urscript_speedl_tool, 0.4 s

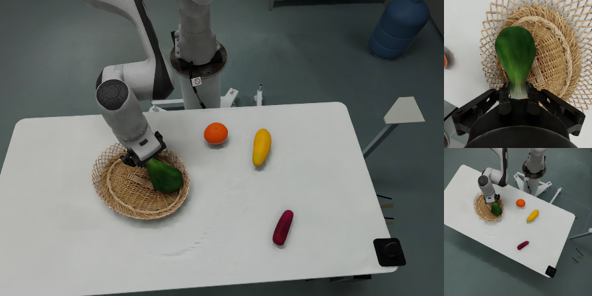R -227 832 409, 2 100 1, -76 2 -66, 37. Camera 887, 1 88 47, 100 -1 0

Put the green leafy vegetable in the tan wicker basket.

speedl(in_tool([0.000, 0.000, 0.000, -0.01, 0.02, 0.01]), a=5)
rq_move(111)
